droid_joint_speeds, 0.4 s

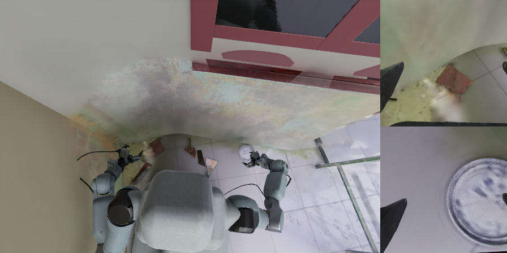R joints -70 52 40 62 -13 6 -67, 343 -443 65, 31 45 -84, 82 -58 0, 101. L joints 117 -76 -72 -135 -19 33 38, 287 336 358, 76 -21 -61, -25 -97 2, 101. Camera 71 -17 1433, 34 2 -94, 8 -100 1

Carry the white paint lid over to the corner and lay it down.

[0.08, 0.05, -0.07, -0.19, -0.07, 0.13, 0.09, 0.47, 0.00, 0.00, 0.00, 0.00, 0.00, 0.00, 0.00, 0.00]
